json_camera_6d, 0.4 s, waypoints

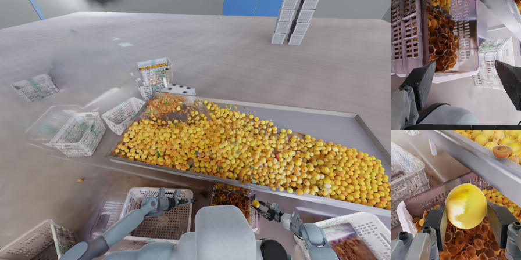R 383 470 966, -64 -13 76, 69 -52 50, 42. L -9 474 1016, 85 16 50, 51 -47 -72, 66. Camera 1504, -2 -70 -72
{"right": {"position": [0.383, 0.470, 0.966], "rotation": [-0.330, -0.843, -0.425, 0.694, -0.522, 0.496], "gripper": 0.042}, "left": {"position": [-0.009, 0.474, 1.016], "rotation": [-0.120, -0.868, 0.482, 0.511, -0.470, -0.720], "gripper": 0.066}}

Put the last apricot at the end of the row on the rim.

{"right": {"position": [0.498, 0.455, 0.937], "rotation": [-0.268, -0.887, -0.375, 0.831, -0.410, 0.375], "gripper": 0.036}, "left": {"position": [-0.012, 0.477, 1.018], "rotation": [-0.118, -0.867, 0.484, 0.518, -0.470, -0.715], "gripper": 0.067}}
